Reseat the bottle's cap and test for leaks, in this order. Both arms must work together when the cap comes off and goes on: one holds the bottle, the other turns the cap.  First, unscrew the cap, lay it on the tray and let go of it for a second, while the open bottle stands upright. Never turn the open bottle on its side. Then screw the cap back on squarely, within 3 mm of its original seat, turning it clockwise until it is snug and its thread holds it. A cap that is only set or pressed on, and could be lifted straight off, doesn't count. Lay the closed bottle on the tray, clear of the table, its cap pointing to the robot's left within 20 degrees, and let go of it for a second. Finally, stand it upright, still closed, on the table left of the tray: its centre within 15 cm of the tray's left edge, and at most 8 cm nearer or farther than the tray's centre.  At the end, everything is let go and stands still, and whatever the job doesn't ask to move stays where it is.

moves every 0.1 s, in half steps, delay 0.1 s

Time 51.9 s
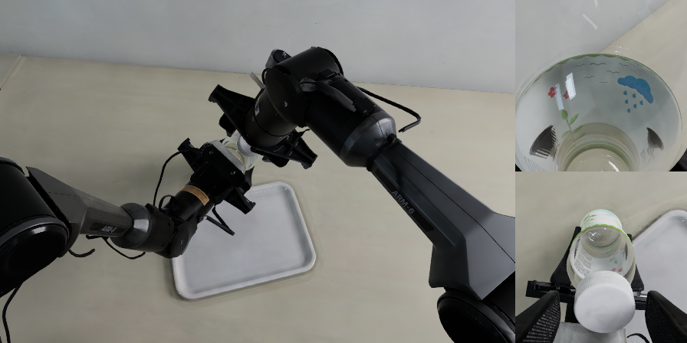C557 R497619342475588540578542455066 L490651357545529585570548447060

R572444481516498500506 L500462510491494493490
R555468490512498498500 L502458512497494492490
R555472490514498496505 L504460512492492487490
R560472485516498496505 L503466510487492484490
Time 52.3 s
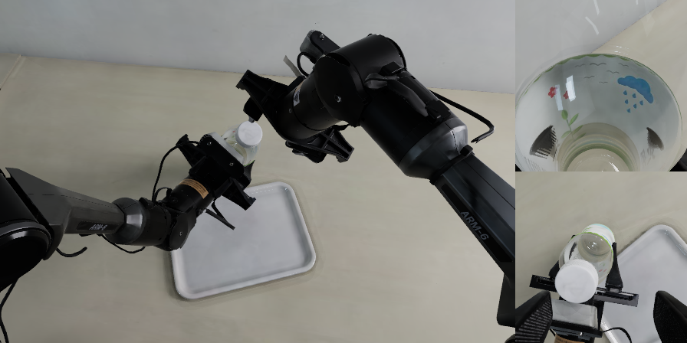C557 R506610339475585546578546458073 L490649358544532584572544446060

R572466481519498495500 L505468507483492480490
R557472487516500498500 L505472507487494482490
R558476485517500495500 L505476505485494482490
R566480480519500493500 L507478503483492480490
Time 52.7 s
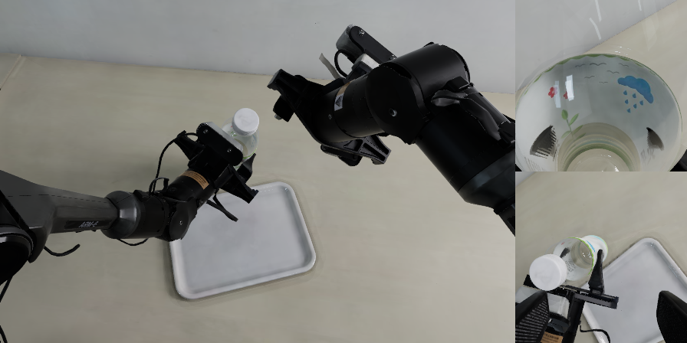C557 R516604335474580554579550463076 L490647358543537582577532445060

R577478472523500492500 L507478503480492477490
R560482481519500493500 L507478503487492482490
R557486477519500491508 L507478503487492482490
R563488472521500491508 L509478503485492480490
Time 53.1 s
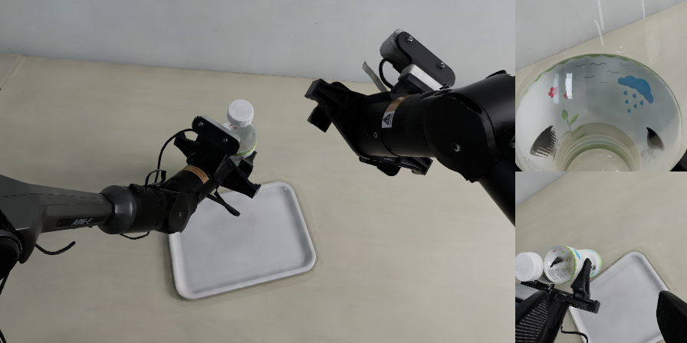C557 R527600330476575562580551469080 L491647358543542580582520446060

R575490464523500488500 L510480500480492477490
R557490475519500491500 L509480503485494480490
R556496471521500489500 L508482501485494482490
R559500463522500486500 L508482501485492480490
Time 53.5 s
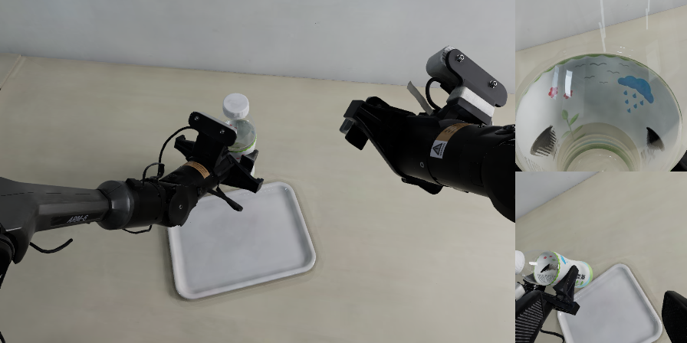C557 R536598325478569569582552474084 L492647357543546577585508448060

R570504455524502484500 L510482498481492479490
R554502468518502487500 L508480501485492482490
R551508466520502487507 L508482499485492482490
R554516459522502485506 L508482499483490480490
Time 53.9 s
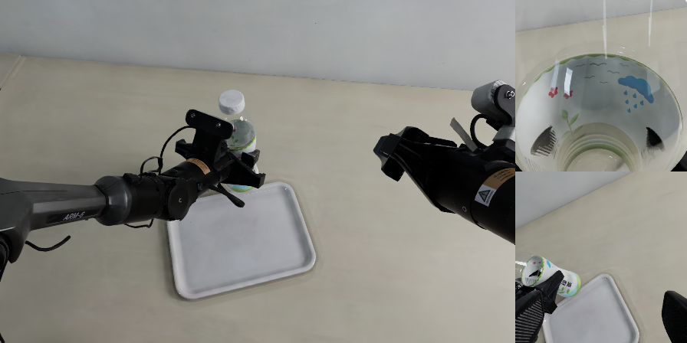C557 R546598317483561577584550479087 L493647356544551574587495452060

R561520450525502480500 L510482497480490477490
R545514465520502483500 L508482499485492482490
R543520465520504483500 L508484499485492482490
R547528461523504480500 L510484497483492480490
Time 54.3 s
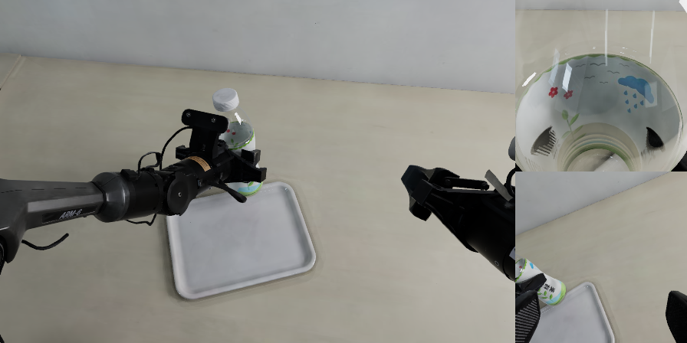C557 R554601309488553584588545484089 L493647355544555571589483458060

R554536453525506478500 L509484495479490479490
R551544452526506474506 L511484492476488477490
R545546453526506472506 L513486492474488478490
R538548460523506476500 L511486492476488477490
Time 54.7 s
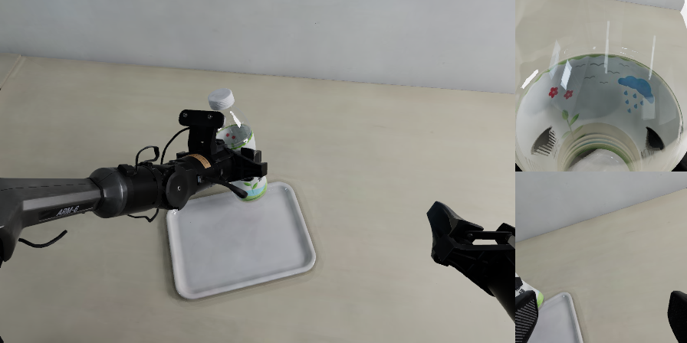C557 R562606301496541591592538487093 L494648353545560567589471465060

R539552466522508472500 L511486492474486478490
R538558468524510470500 L511488490472484478490
R532552473522508472500 L511486490477488481490
R529558479520510469505 L510486488475486480490
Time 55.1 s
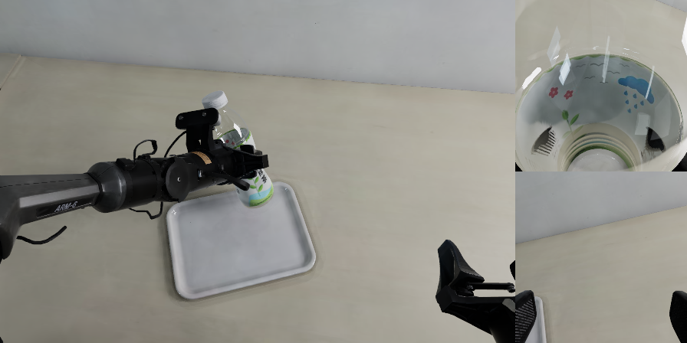C557 R568616293507528596596525486095 L495648351546565560588456480060

R530562481521510466505 L510488486473486480490
R526554486518510471500 L510486488477488481490
R515532494509506482500 L510488486473484480490
R506510499505502491500 L512490484468482479490
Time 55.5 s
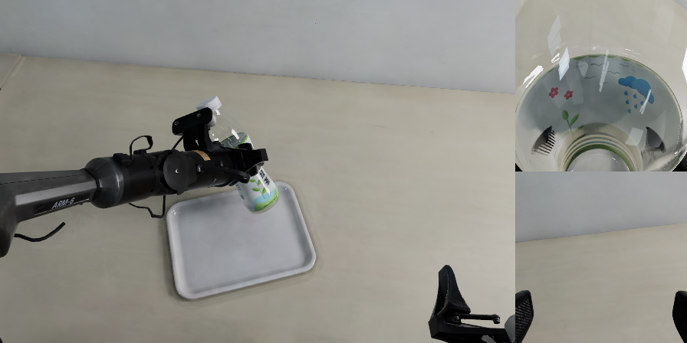C557 R572625291514518597598514483099 L495649349547569555585448492060

R502498502503500493500 L511490480462480477490
L511492478460478478490
L509494476460476480490
L509496476460476480490
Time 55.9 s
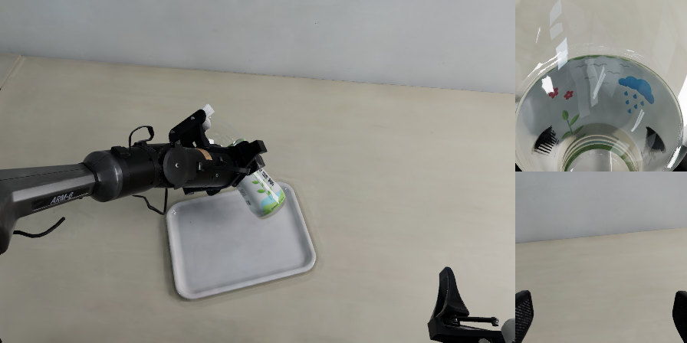C557 R573625291515516598598512483099 L496650346548575546578440518060

L508496474461476482490
L506498475461476482490
L508498474459474482490
L508500472457474484490
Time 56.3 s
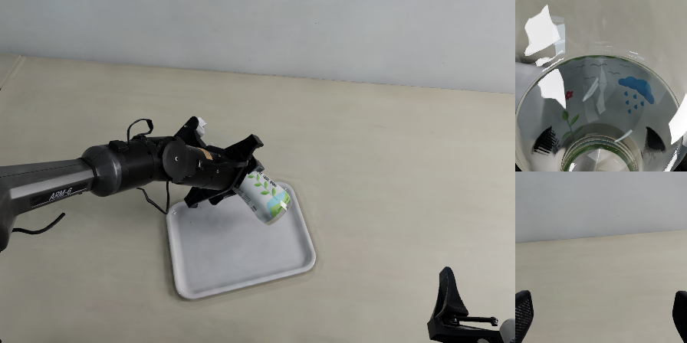C557 R573625291515515598598511483099 L496650343548579538570440537060

L508502472457474484490
L508506471455474485490
L505508469455474487490
L505508469456472489490
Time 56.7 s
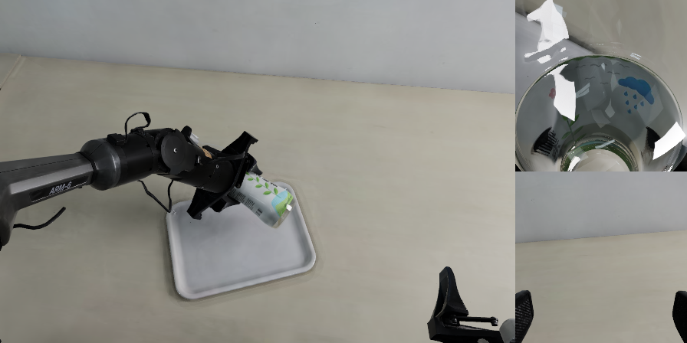C557 R573625291515515598598511483099 L496651340548583528559446560060

L507508467456472489490
L507508467454472491490
L505510467454472491490
L505510467454472493490
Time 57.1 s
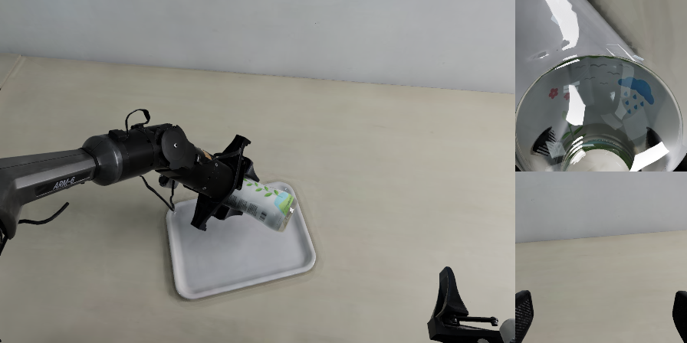C557 R573625291515515598598511483099 L496654336548586516543461581060

L505512465454472493490
L505514465454470493490
L504520463455470495490
L504526463455470497490
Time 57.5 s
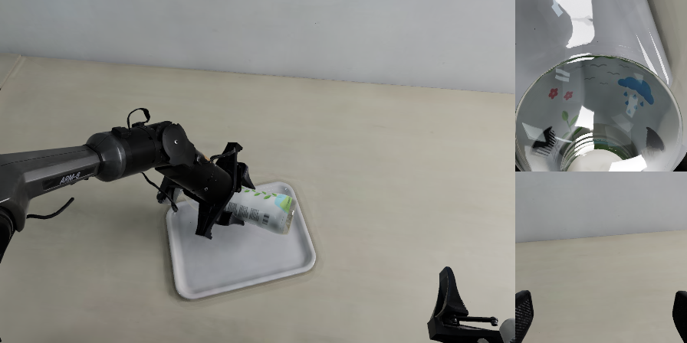C557 R573625291515515598598511483099 L495657332547588506527479594060

L503530465463478498490
L502530471471484498490
L500528474478490499490
L500524476482492499490
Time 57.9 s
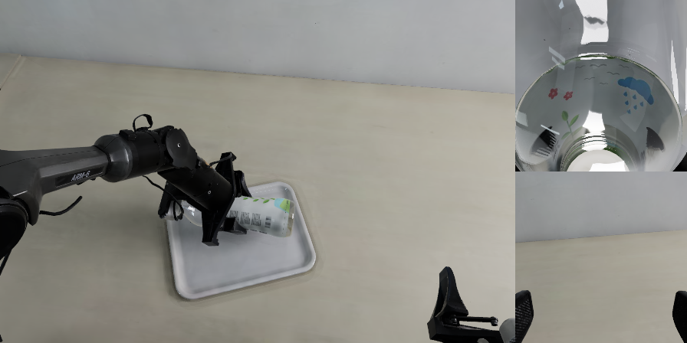C557 R573625291515515598598511483099 L494662330547589500516491598060

L501520478484494498490
L501518480486496498490
L501516482486496498490
L501516482488496498490
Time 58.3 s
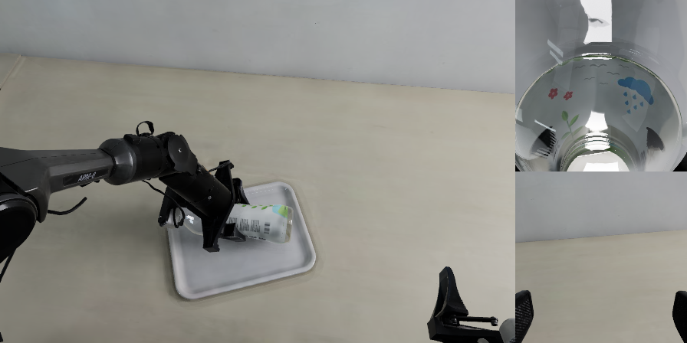C557 R573625291515515598598511483099 L494665329546589497513497599060

L501514482490496498490
L502508484490498498490
L504504485491500497490
L504500487493500497490
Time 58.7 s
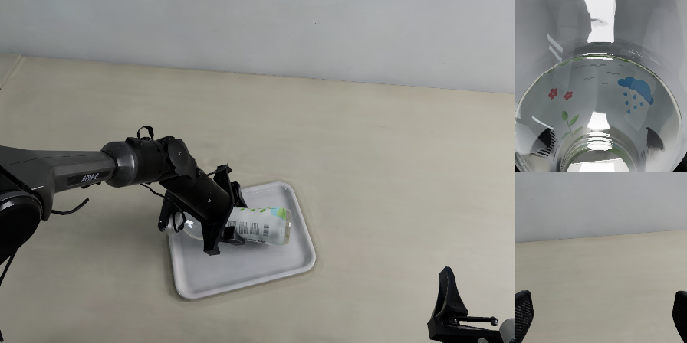C557 R573625291515515598598511483099 L493667329546589497510498599060

L506498487493500497490
L506498487494502499490
L506498485494502499490
L504498487494502499490
L504500489
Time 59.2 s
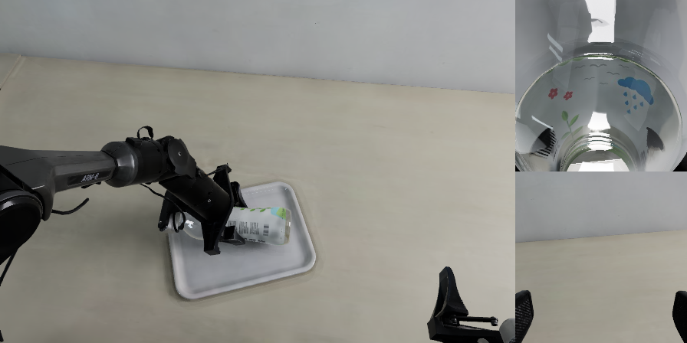C557 R573625291515515598598511483099 L493667328546589496510499600060

L503498491
L503498495
hold
hold
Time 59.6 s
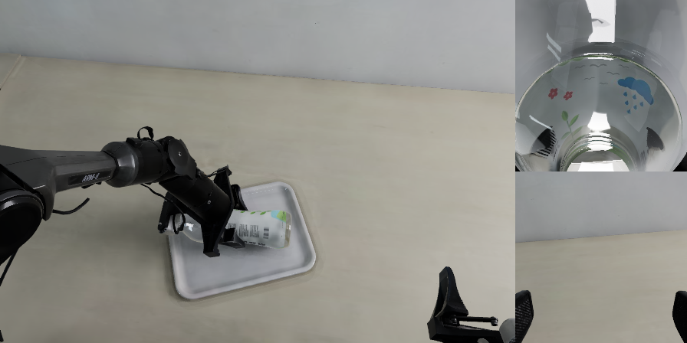C557 R573625291515515598598511483099 L493667327546588494510501599060

hold
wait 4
L500506500
L500512500
L500518500
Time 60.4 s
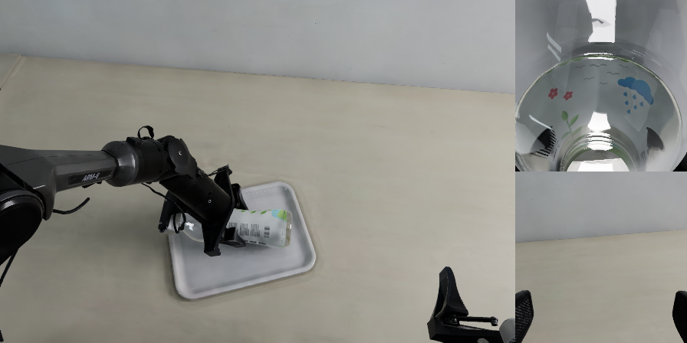C557 R573625291515515598598511483099 L494667327546588494510502599060

L500520500
L498516502
L496516501
L496520501
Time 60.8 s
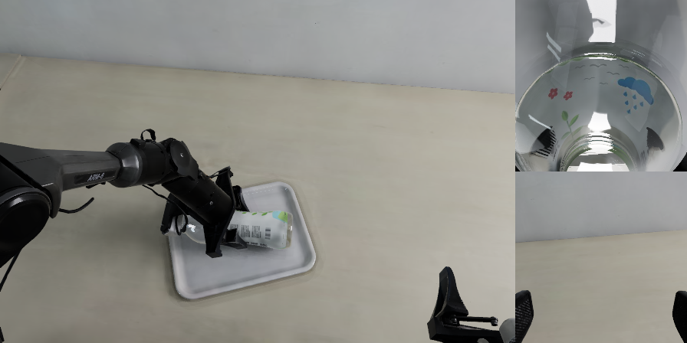C557 R573625291515515598598511483099 L494669327547588494510502599060

L496524499
L494526499
L493524497
L500500500500500500490
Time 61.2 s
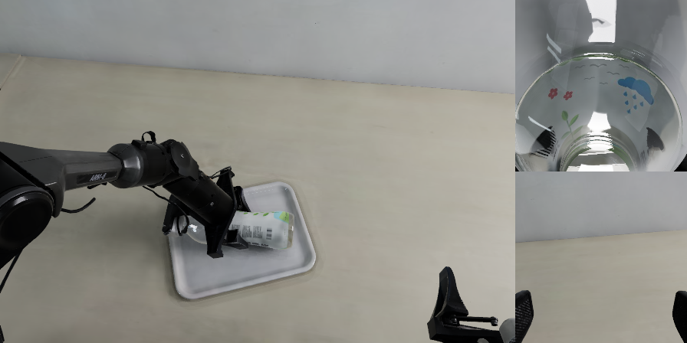C557 R573625291515515598598511483099 L495670328548587494510501599060

L500500500
hold
hold
L498502500502502500540
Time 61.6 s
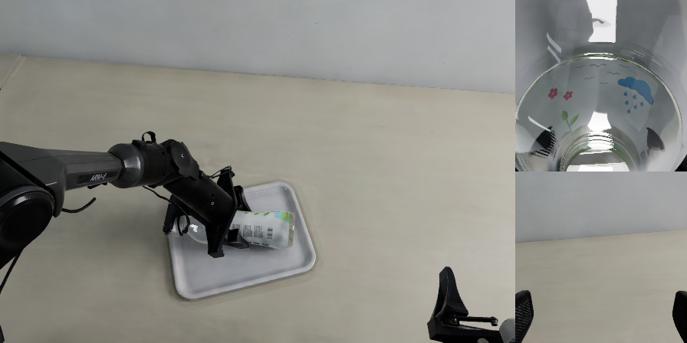C557 R573625291515515598598511483099 L495670328549587494510501600060

L498502500502502500540
L498504500502502502532
L496504501500500502513
L496504501
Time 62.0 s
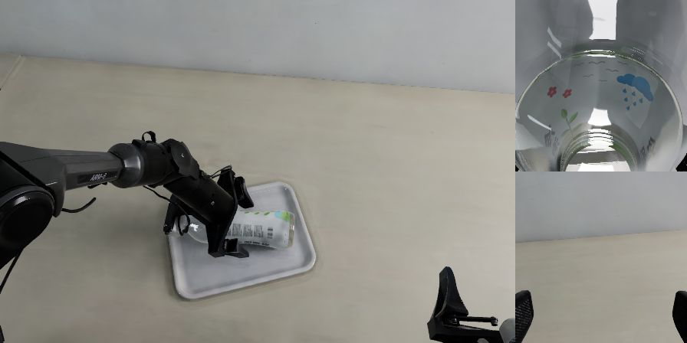C557 R573625291515515598598511483099 L495669328549587494510501600098

L498504498
L498504498
L498504498
L498504498
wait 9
L500500500500500500460
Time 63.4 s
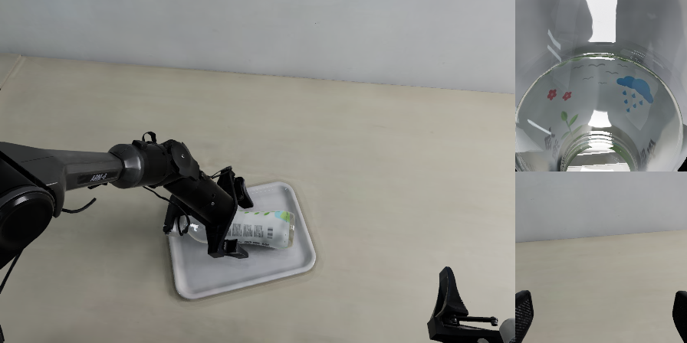C557 R573625291515515598598511483099 L495670328548587494510501599099

L500500500500500500460
L500500500500500500460
L500500500500500500460
L500500500500500500460
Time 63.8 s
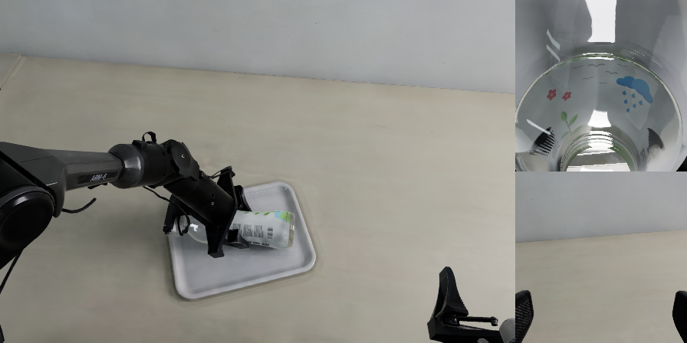C557 R573625291515515598598511483099 L495670328548587495510501599061

L500500500500500500460
L500500500500500500460
L493480505508506499490
L487460508514510500490
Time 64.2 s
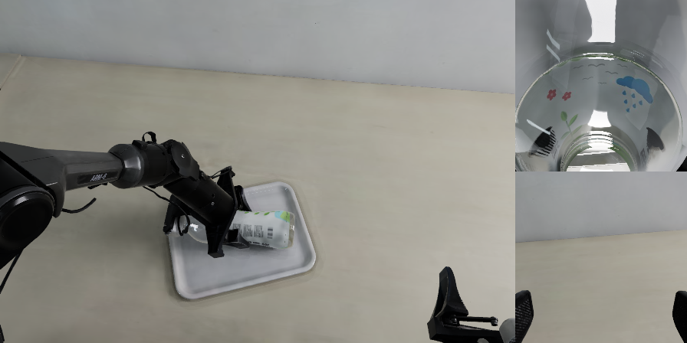C557 R573625291515515598598511483099 L495670328548587495510501599060

L476444516526518500490
L471432525535524501490
L464430532540526500490
L460436532543526502490
